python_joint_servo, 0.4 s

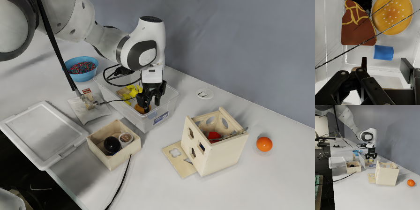R joints 27 19 -22 -114 10 131 92, 599 73 64, -1 0 -100, 100 -2 -1, 54. Camera 89 -397 661, 58 50 -64, 65 -76 -1
arm.servo_j([0.479, 0.327, -0.381, -1.985, 0.173, 2.290, 1.610])
arm.gripper.move(0.054)

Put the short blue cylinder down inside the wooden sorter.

arm.servo_j([0.475, 0.340, -0.378, -1.973, 0.179, 2.294, 1.613])
